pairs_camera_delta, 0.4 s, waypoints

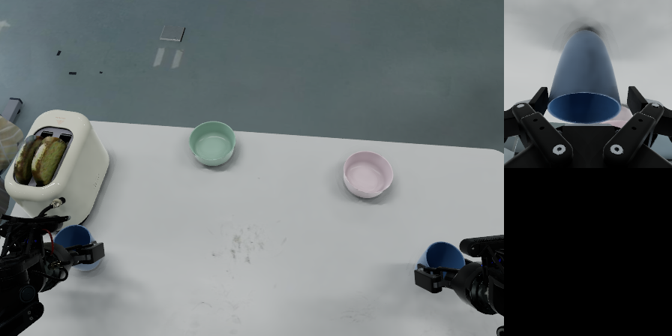R 373 193 836, -5 -3 100, -99 9 -5, 87. L -361 163 855, -7 -3 100, 99 -10 7, 87. Camera 911, 0 -51 -86

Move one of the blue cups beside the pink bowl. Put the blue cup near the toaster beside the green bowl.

R: position x=+2 y=-10 z=+5 rotation rx=-0.3 ry=+0.3 rz=+0.1 grip=-26 | L: position x=+2 y=-11 z=+5 rotation rx=+0.2 ry=+0.4 rz=-0.1 grip=-26
